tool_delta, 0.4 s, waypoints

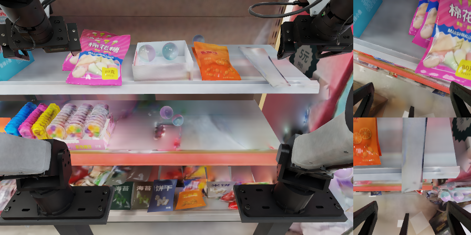R 291 173 487, 2 79 62, 100 -1 -1, 88. L -298 178 492, -27 72 64, 93 2 36, 97. Camera 598, 0 60 80, 100 -1 0

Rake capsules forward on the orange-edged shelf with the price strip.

R484501546501507502498 L513469472504495491501
